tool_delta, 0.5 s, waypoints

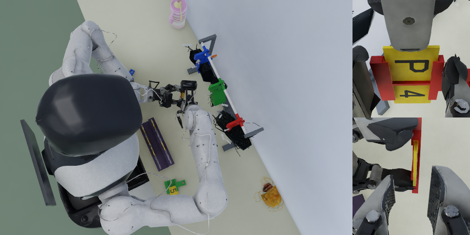R 46 1138 390, -19 75 64, 98 21 5, 30. L 34 1167 419, 98 21 4, -11 63 -77, 59. Camera 1330, 1 97 25, 100 -1 0

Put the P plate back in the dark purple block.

R501500514495500502484 L500500499500500500459
